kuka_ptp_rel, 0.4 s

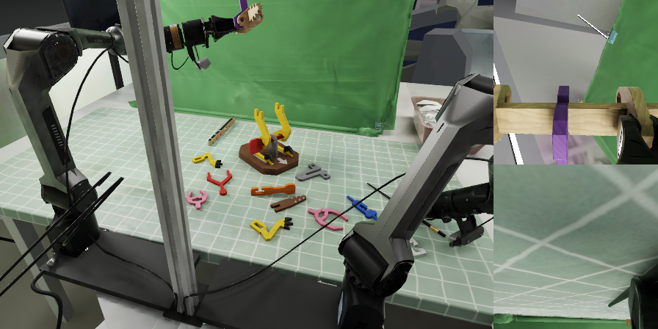R joints -51 114 -53 59 55 41, 307 -426 16, 51 49 -71, -70 71 -1, 5. L joints -8 90 -73 71 -57 93, 403 67 402, 49 -86 12, 85 45 -28, 8. Camera -390 -207 531, 81 25 -54, 29 -96 0

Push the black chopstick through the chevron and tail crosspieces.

R: PTP_REL {A1 1.10, A2 -6.36, A3 -1.04, A4 -4.78, A5 1.41, A6 6.19}
R: GRIP(0.0)
L: GRIP(0.0)
